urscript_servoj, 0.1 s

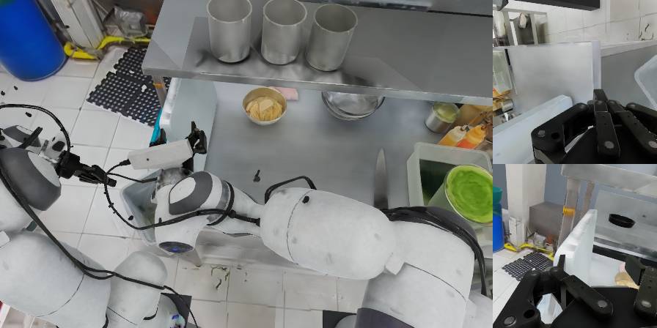R joints 70 9 -6 -118 -106 127 -63, 445 257 363, 96 22 -19, 25 -95 19, 79. L joints 64 17 -19 -126 -27 102 63, 364 489 138, -2 -75 -66, 7 66 -75, 0. Camera -33 46 1083, 48 3 -88, 10 -99 2
servoj([1.2160, 0.1635, -0.1040, -2.0654, -1.8414, 2.2249, -1.0968]) # right
rq_move(26) # right
servoj([1.1244, 0.2880, -0.3381, -2.1920, -0.4689, 1.7881, 1.0975]) # left
rq_move(255) # left

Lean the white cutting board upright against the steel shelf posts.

servoj([1.1653, -0.0944, -0.1405, -2.4351, -1.9847, 2.2963, -0.9545]) # right
rq_move(25) # right
rq_move(254) # left
